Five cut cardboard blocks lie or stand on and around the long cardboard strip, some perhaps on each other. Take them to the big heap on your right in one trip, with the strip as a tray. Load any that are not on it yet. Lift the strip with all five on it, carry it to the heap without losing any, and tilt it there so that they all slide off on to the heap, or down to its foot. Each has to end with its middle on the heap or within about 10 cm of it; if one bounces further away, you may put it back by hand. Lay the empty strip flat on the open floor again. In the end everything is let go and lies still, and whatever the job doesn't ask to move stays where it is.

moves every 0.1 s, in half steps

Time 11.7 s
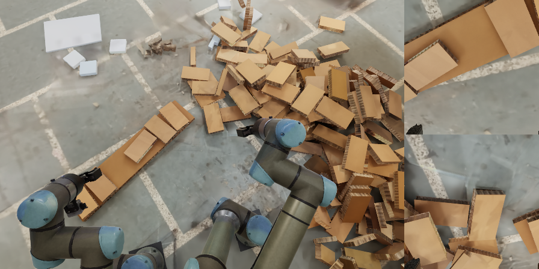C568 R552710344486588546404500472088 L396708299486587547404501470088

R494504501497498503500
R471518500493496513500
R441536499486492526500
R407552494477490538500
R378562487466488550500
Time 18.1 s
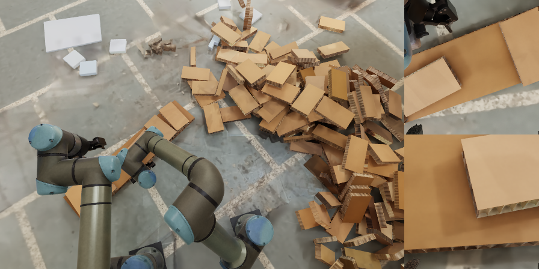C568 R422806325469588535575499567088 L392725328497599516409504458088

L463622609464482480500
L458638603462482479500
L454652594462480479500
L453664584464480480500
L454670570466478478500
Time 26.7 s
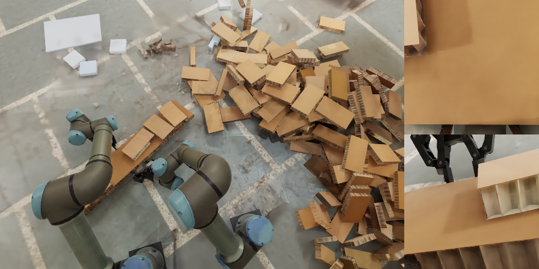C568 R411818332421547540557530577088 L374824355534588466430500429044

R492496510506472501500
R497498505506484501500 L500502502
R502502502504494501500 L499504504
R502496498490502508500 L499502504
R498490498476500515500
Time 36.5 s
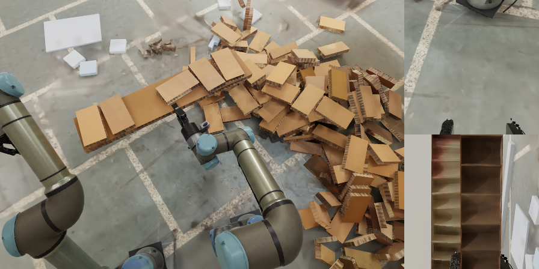C568 R472732381450503587502600497028 L346708320535587465430500429044

R523482515500504500490 L496486483
R523482515500504500490 L496486483
R523482515500506500490 L495488485
R525482516 L495490485
R527480516500504500490 L496490483
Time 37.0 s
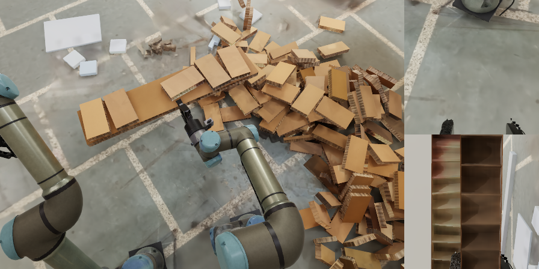C568 R478728385453503588501600497028 L345705316534587465430500429044

R527480516502504500490 L496488483
R525480516 L498488483
R522482513500504500490 L497490485
R522482513500504500490 L497490487
R524482513 L496492489
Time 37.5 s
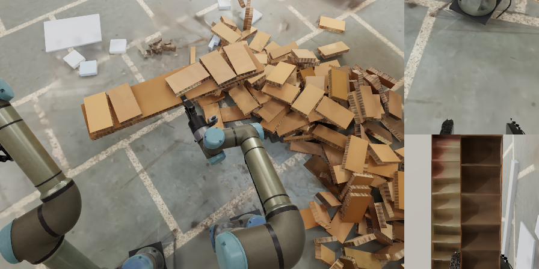C568 R483724387456503590501600497028 L344703313534587466430500429044

R527482516502506500490 L498494491
R525480516 L498496491
R525480516500506500490 L498494489
R525480516 L498494489
R522484513500504500490 L498494489
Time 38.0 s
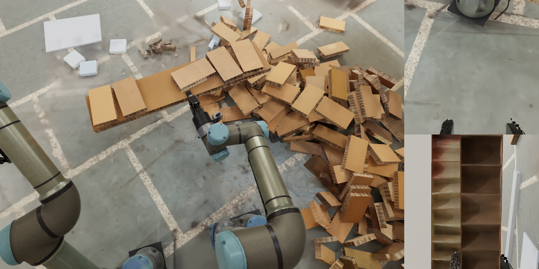C568 R489721390459503591501600498028 L343702311534587466430500429044

R522486513 L498494491
R516488510 L499496494
R516488510500504500490 L499496496
R513488507
R514488509 L498496498
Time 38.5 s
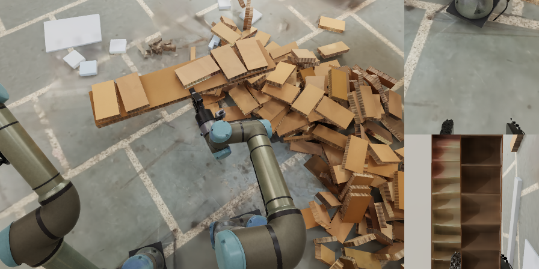C568 R493718392462503592501600498028 L343701309534587466430500429044

R512490509
R512490509502502500490 L498500498
R511492507
R509490506
R509494506 L500500498
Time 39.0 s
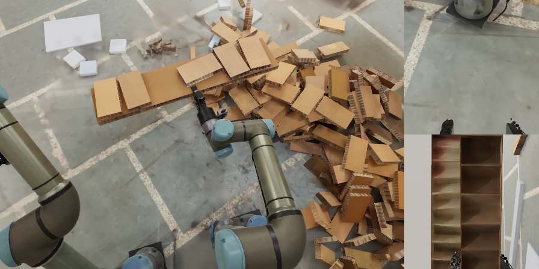C568 R495717394463502593501600498028 L343700309534587466430500429044

R509492506500502500490 L500498498
R509494506
R507494506 L498498498
R505494503
R505494503
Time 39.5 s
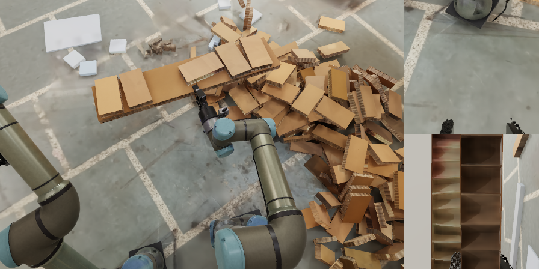C568 R497715395463502593501600498028 L343700308534587466430500429044

R503496503
R503496503
R503496503500502500490
R505496505 L500498500
R505496505
R505496505
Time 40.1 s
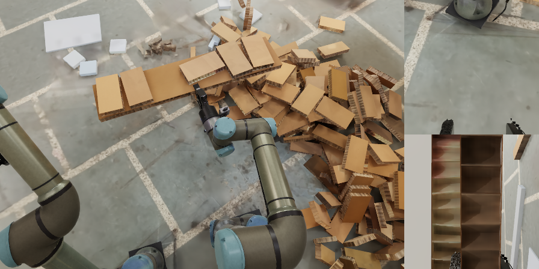C568 R498715395464502593501600498028 L343700308534587466430500429044

R505496503
R505496503 L500498500
R505496503
R505496505
R503496503500502500490
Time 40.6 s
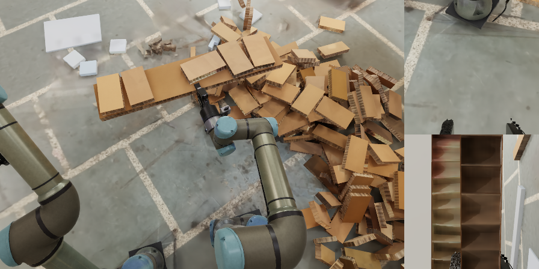C568 R499714396464502593501600498028 L343700308534587466430500429044

R502498502
hold
hold
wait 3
R509500504
R538500515500506500490
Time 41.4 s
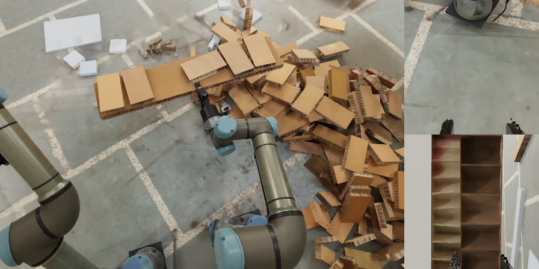C568 R500714396465502594501600498028 L343700308534587466430500429044

R580502528500514500490
R625504538498522500490
R663506541498528500490
R698508538498532500490
R727508530498538500490
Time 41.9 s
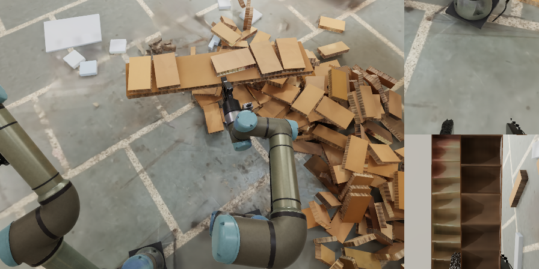C568 R534715405485503599500600497028 L343700308534587466430500429044

R753508516498542500490
R767508496496544499490
R778510474496546499490
R780510450496548499490
R775510426498548502490
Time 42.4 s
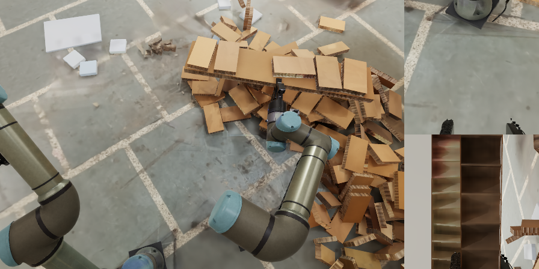C568 R590716403517505598499600495028 L343700308534587466430500429044

R763510405498546502490
R746510389498544502490
R724510376498544502490
R699508370498540502490
R668508372498536502490
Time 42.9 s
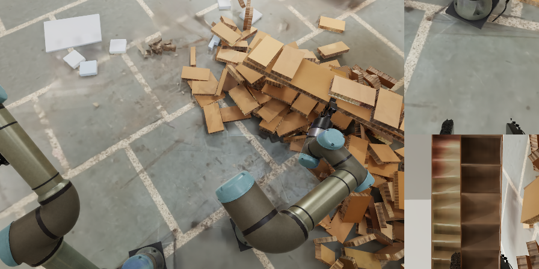C568 R650718375553508585496600494028 L343700308534587466430500429044

R639506382498532502490
R607506399500526502490
R577504421500520502490
R544504450500512500490
R517502479
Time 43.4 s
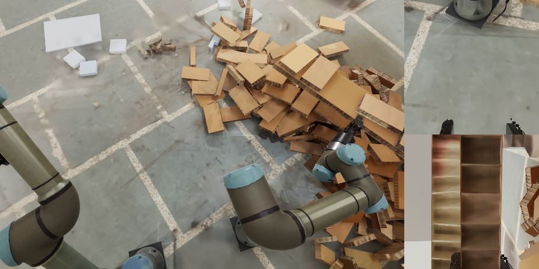C568 R670719356566509574494600494028 L343700308534587466430500429044

R503502495
hold
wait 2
R498500498492500508490
R500502498484500515490
R502500500477500521490
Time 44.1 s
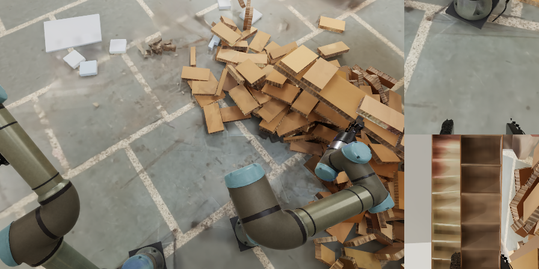C568 R670720355566517573488599488028 L343700308534587466430500429044

R502504500476500523490
R498502502473500527490
R498504500471500530490
R500504500471498530490
R500504500471498528490
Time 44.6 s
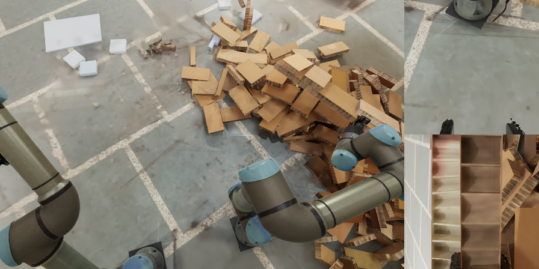C568 R670720355558547566467588467028 L343700308534587466430500429044

R500504500473500527490
R498502502474500525490
R505496505473500527490
R510490512473500527490
R518482518474500525490
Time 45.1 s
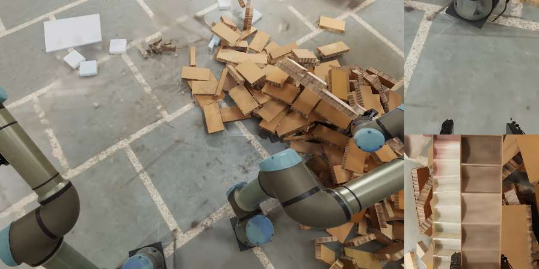C568 R671719356546571554450570450028 L343700308534587466430500429044

R519480523476500523490
R521480523479498522490
R519486523479500520490
R518490520482500518490
R518492518484500517490
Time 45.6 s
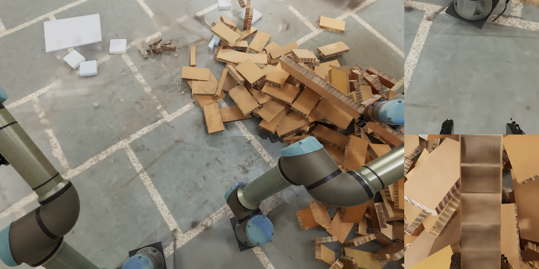C568 R676715361533585541440552439028 L343700308534587466430500429044

R506484508487500513490
R497478497490500510490
R479464483492500506490
R475456474495500505490
R465436464500500502490
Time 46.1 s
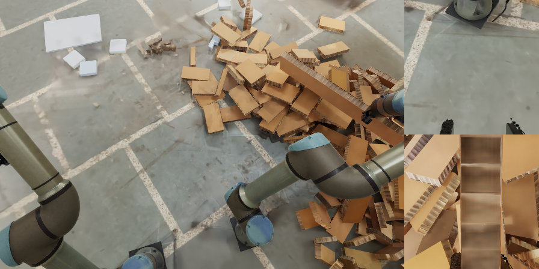C568 R673707358527590535437544436028 L343700308534587466430500429044

R459420456502500498490
R449402452508500494490
R448396449510500490490
R448390449516500485490
R450390450516500483490
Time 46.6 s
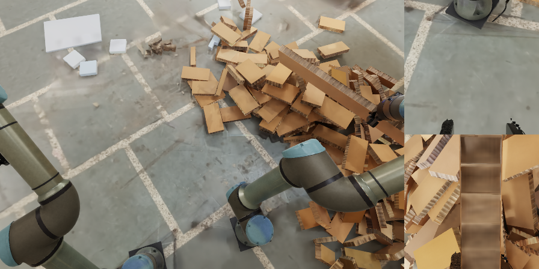C568 R662685347534585541440553440028 L343700308534587466430500429044

R453390453518500482490
R457396455518500482490
R473436473513500489490
R488474489505500495490
hold
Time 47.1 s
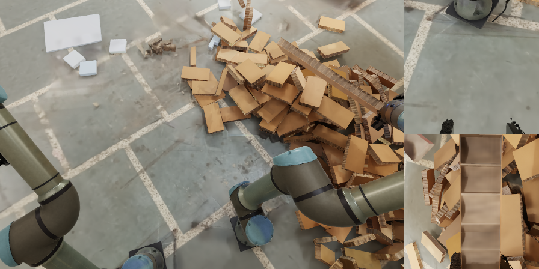C568 R655669341542576549446565446028 L343700308534587466430500429044

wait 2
R496502507500498500490
R484506525500494500490
R464512551500488498490
R442518577503482497490
R417520596504476493490
R391522613506470491490
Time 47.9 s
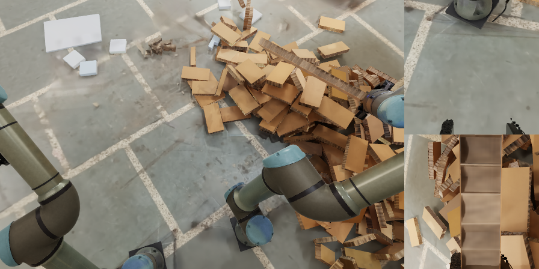C568 R644672356537574556456567441028 L343700308534587466430500429044

R363528625506464491490
R336532629508460494490
R310534627510458492490
R283536619512456492490
R259538604514454493490
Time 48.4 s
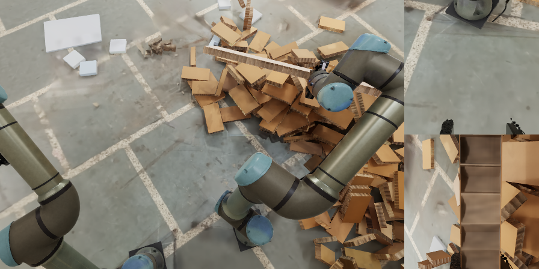C568 R602680385521567571481574436028 L343700308534587466430500429044

R242540584513454495490
R226542560515452497490
R218542533516452500490
R216540506516452502490
R224538479516454502490
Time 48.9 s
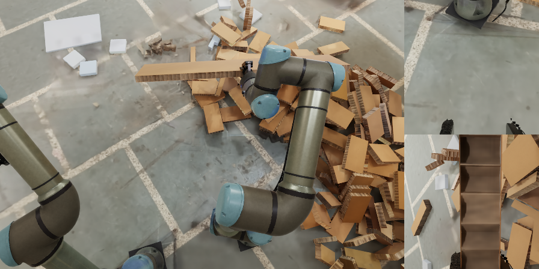C568 R538690395492557582506582443028 L343700308534587466430500429044

R237538456514456503490
R256536435513458505490
R280534422511462507490
R310530414511466507490
R343526416509472506490
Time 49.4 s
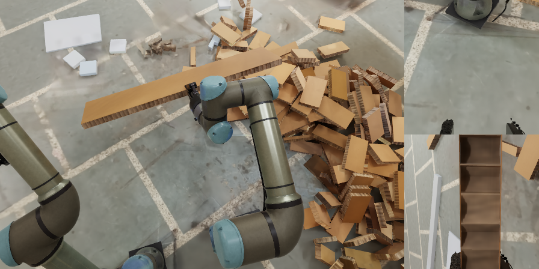C568 R487698379464548580518587455028 L343700308534587466430500429044

R375520425507476506490
R408514443503482503490
R447508463502490502490
R477502483
R495502495
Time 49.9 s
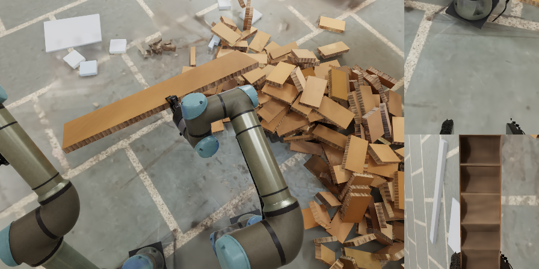C568 R471700369455546577520589459028 L343700308534587466430500429044

hold
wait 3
R487510503500498500490
R449542509500492500490
R393592513500482500490
R337644506500474500490
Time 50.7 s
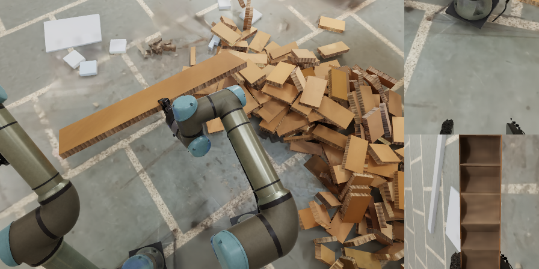C568 R458710371450545574523589461028 L343700308534587466430500429044

R296686485500468500490
R272722449500464500490
R352650455498476500490
R352662428498474500490
R339688396498470500490
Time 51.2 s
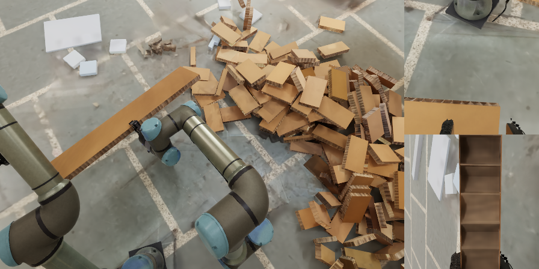C568 R417750360434545560531589467028 L343700308534587466430500429044

R358668401500474500490
R383658390500476500490
R390664369500474502490
R407644383498478500490
R435618395498482500490
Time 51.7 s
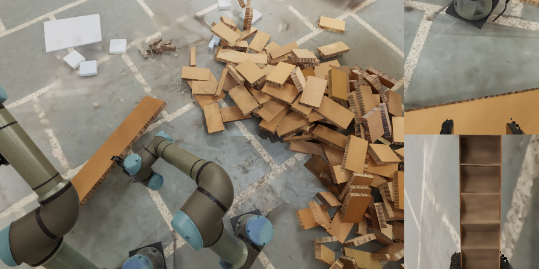C568 R391787333423545546537589474028 L343700308534587466430500429044

R451600407500486500490
R452602403498484500490
R482544459500494500490
R496512491
hold
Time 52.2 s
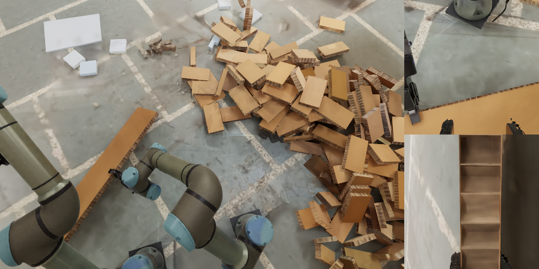C568 R384800321420545540538589476028 L343700308534587466430500429044

hold
hold
R507510495
R512520492
R514524491500500500516
R512522492500500500516
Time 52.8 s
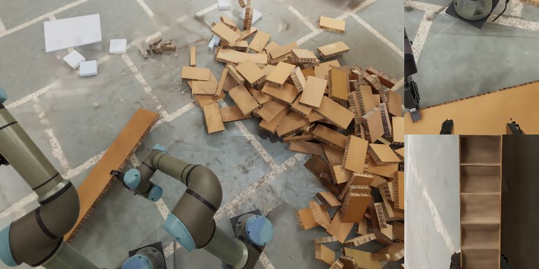C568 R386802320420545540538589476028 L343700308534587466430500429044

R509524496497500495534
R507526497495500493527
R504530499492500488516
R504532499491500486500
R502524500492500488500
